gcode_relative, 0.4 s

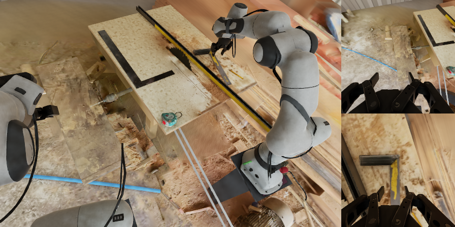R 707 -545 70, 5 0 -100, -12 -99 0, 62. L 344 449 397, 47 1 -88, -1 -100 -1, 88. Camera -75 253 992, 43 -30 -85, -39 -91 12

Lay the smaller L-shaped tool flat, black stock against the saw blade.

T1 G91 G1 X-0.7 Y0.3 Z-15.9 A-0.2 B-0.2 C-0.1 S61.8
T2 G91 G1 X0.0 Y0.0 Z0.0 A0.0 B0.0 C0.0 S88.4
